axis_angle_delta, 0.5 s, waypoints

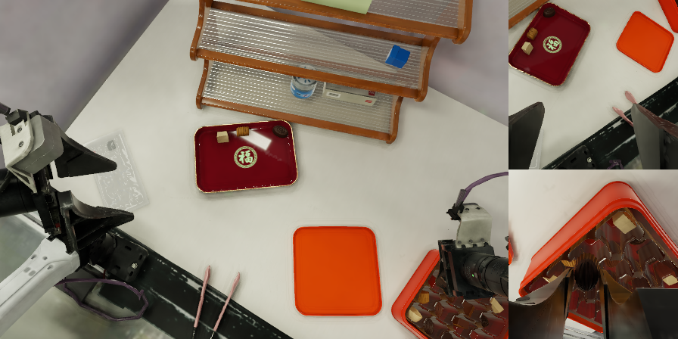R 313 -347 85, 13 9 -99, 59 -81 1, 24. L 135 213 319, 71 -56 -44, -50 -83 24, 86. Camera 150 -2 761, 23 14 -96, 51 -86 0

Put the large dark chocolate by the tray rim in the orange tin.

right position: 0.3 0.0 -1.9; rotation: -0.01 1.00 -0.05 0.5; gripper: 1.9
left position: 0.0 0.0 0.0; rotation: 0.48 -0.38 -0.79 0.1
